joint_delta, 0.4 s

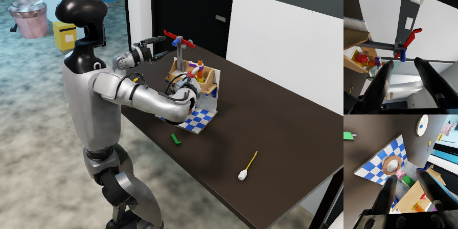R joints -55 -66 57 -8 -42 -38 20, 290 -60 140, 32 63 -70, -16 77 62, 40. L joints -24 11 -40 -47 -74 -40 57, 303 48 306, 97 -16 16, -12 25 96, 43. Camera -293 -829 783, 47 65 -60, 81 -58 0

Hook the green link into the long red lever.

R434540519503187259348499 L500500500500500500500501
